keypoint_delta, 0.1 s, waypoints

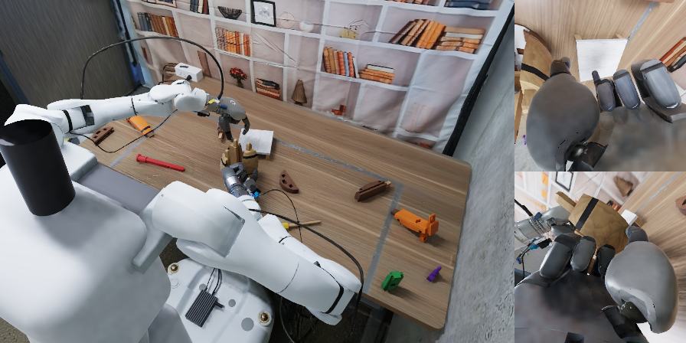R -22 863 816, 55 1 83, 83 6 -55, 31, tips -61 -144 232, -60 -187 231, -28 -136 138, -7 -141 132, 7 -152 120. L -76 844 972, -4 100 6, 68 -1 73, 48, tips -69 138 222, -70 197 222, -32 148 126, -15 158 120, 5 162 111. Camera 965, 0 73 68, 100 0 0

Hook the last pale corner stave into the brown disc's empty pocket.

R495505506525501484474497518t500500500i500500500 L500500500503500504497500497t500501500i501498500m500500500
